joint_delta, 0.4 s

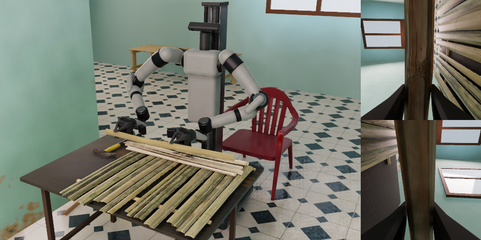R joints -12 55 -46 -118 -39 43 19, 517 -214 140, 100 -2 -8, 8 0 100, 29. L joints -18 47 -56 -114 -46 38 16, 514 83 138, 96 -26 -8, -8 1 -100, 30. Camera 1899 820 831, -84 -42 -34, -45 89 0

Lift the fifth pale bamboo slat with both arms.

R655419658500346423504493 L607457600515375448537470
